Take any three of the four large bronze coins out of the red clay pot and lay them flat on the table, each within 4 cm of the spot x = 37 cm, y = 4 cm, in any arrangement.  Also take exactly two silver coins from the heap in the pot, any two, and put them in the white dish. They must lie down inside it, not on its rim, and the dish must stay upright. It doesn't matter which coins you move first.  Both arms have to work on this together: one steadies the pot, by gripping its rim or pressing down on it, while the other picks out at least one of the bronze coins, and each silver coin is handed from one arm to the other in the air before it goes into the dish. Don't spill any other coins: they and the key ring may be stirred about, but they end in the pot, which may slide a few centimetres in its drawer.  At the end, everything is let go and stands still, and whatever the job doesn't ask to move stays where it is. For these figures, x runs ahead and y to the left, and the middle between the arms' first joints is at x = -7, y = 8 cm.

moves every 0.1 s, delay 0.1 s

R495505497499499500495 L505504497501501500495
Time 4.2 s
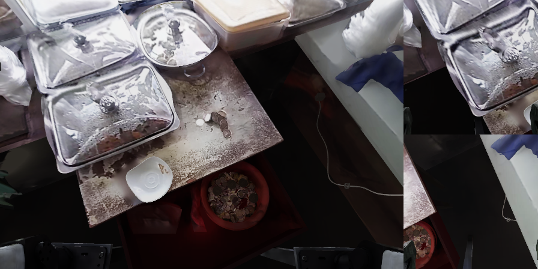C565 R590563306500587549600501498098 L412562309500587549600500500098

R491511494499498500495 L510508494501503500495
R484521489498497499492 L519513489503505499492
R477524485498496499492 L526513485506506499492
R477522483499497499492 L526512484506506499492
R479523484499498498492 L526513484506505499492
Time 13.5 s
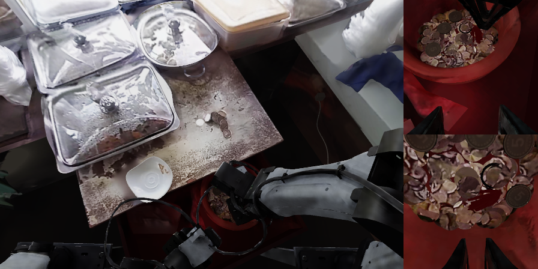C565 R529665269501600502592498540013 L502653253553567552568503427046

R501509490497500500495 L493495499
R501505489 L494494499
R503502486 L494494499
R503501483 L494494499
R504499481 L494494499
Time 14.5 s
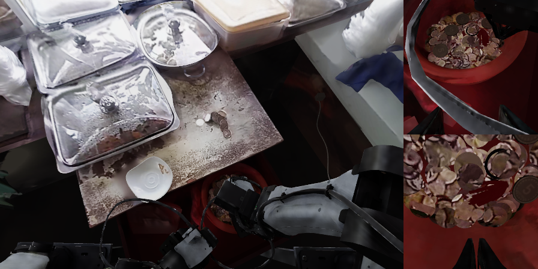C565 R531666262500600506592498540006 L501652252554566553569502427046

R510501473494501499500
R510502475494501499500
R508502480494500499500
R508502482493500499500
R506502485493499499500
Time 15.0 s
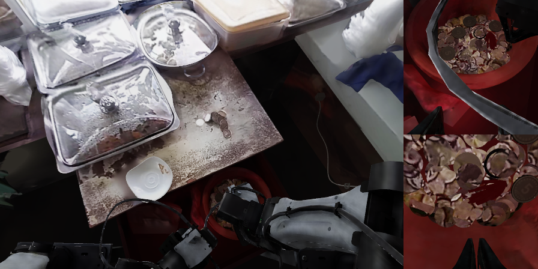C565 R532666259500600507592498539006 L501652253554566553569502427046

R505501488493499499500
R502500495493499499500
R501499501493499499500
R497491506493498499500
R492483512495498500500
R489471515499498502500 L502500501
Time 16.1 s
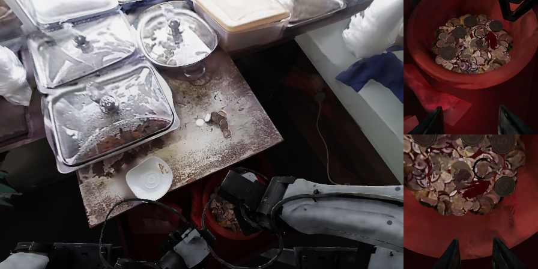C565 R532653264499600504593500537045 L501651253554566553569502427046

R509479512511501504500 L517501506
R513486509510502502500 L515503505
R514490508509502501500 L513505504
R511491507508502501500 L512506504499501503500
R510492507507502501500 L511507504499501503500
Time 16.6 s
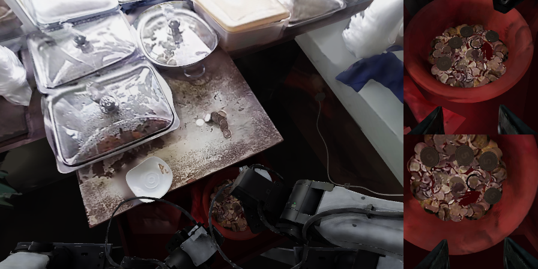C565 R536647267494599515594500535045 L505650254555565553569501428046

R507493506506501501500 L509507504499501503500
R507493506506501501500 L508508504499501503500
R507493506506502501500 L509508504499501503500
R507493506506502501500 L509508504
R505495505505501501500 L508507503
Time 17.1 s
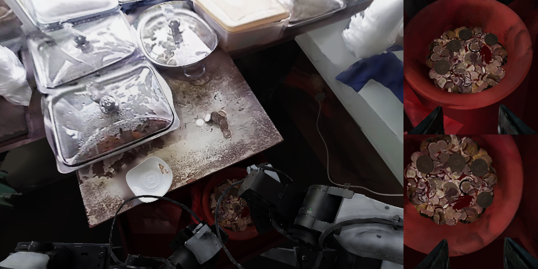C565 R538645268493597521594500534045 L507650255555565553569500428046

R504496504504501500500 L506507502
R503497504 L505507502
R502497504 L505507502
R502497503 L505507502
R501498503 L505507502
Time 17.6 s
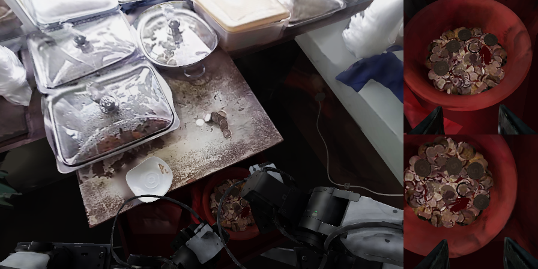C565 R538644269493597523594499533045 L507650255555565553569501428046

R501498503 L505507502
R502498502 L504506502
R502498502 L502504501
R501498503 L501502500
R501497503
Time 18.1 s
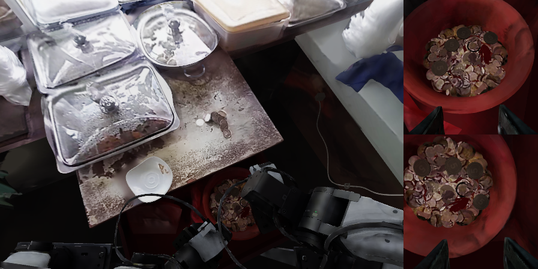C565 R538645269493597523594499533045 L508651255554566552569502427046

R501497503
R501497503
R501497503
R501497503
R501498502
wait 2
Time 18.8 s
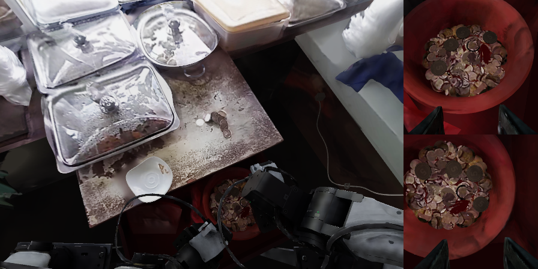C565 R538644269492597525594499533045 L508652255554567552569502427046

hold
R500501500500497500495 L496495502501501500495
R500501500500495500495 L492491504501502499495
R498502500500490500492 L482481508501505499500
R495502499500485500493 L474471511501508498500
R494502498499485501500 L480471508501507496500
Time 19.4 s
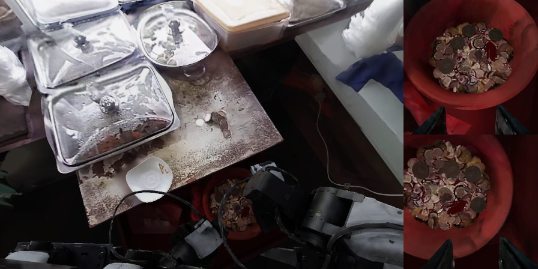C565 R539644270492596525592497538035 L503648258554567551567503426042

R494502497498483501500 L480472506501509497500
R493503496498482501500 L476473506501511498500
R492503496498481501500 L473472508501511498500
R492503495498480501500 L473472506501512498500
R492504495497479501500 L471474505501513499500
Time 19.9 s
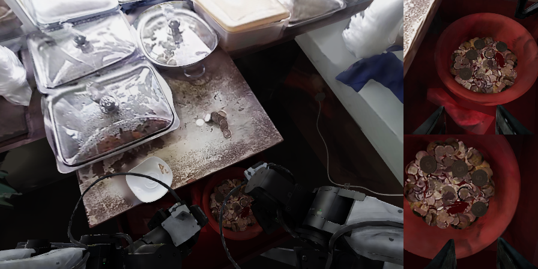C565 R538645270488596524584497555035 L494636263561564547560501420042

R492505495497479501500 L474475504501513498500
R492505494497478501500 L476474503501514497500
R493506493497478500500 L475475502501515498500
R493506493497479500500 L477476501501515497500
R493506493496479500500 L480474500502516496500
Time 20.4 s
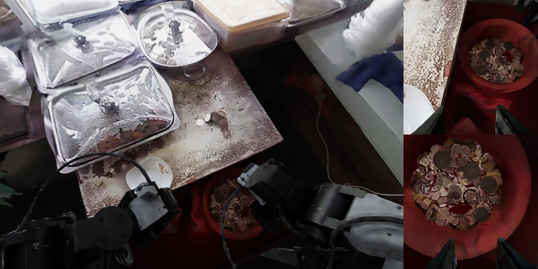C565 R536645271483596521569496572035 L481624270565563543554501416042

R493506493496478500500 L482472499502517496500
R492505494497479501500 L487466500503518494500
R490504495497477502500 L491457501504519491500
R489504494497475502500 L489456500504520492500
R490503494497479502500 L495463497505519492500
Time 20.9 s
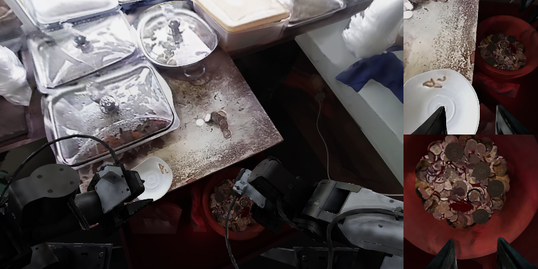C565 R536648270481597515550496586035 L468616274567566535548498413042

R487502496498477503500 L502467495507519491500
R486502497498475503500 L502474493505518493500
R485502497497472503500 L503481494504513495500
R483500499498471504500 L507484495505511495500
R481499500499470505500 L508488494504508495500
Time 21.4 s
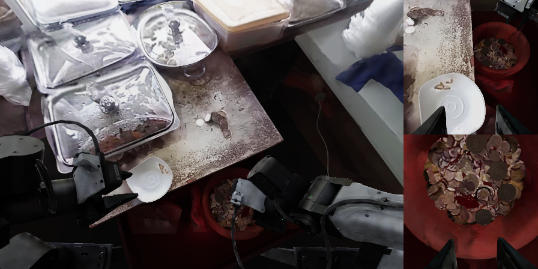C565 R535650268480598507525498597035 L466609275574561528536500407042

R481499500498469505500 L506491496503505496500
R481499500498469505500 L504492497502503496500
R481499500498469505500 L504492498502503497500
R483500497498469504500 L504492498502503497500
R484500497498469504500 L504493498502503497500
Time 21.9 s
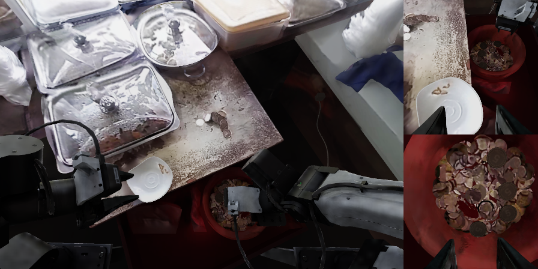C565 R532651269478598500490498600035 L467609274575560527534500406042

R483505496497472504500 L504493498501502497500
R482510496497474504500 L504493498501502497500
R481521494497480504500 L504492498501502497500
R478528495498485505500 L504493498501502497500
R482521493497490504500 L504493498501502497500
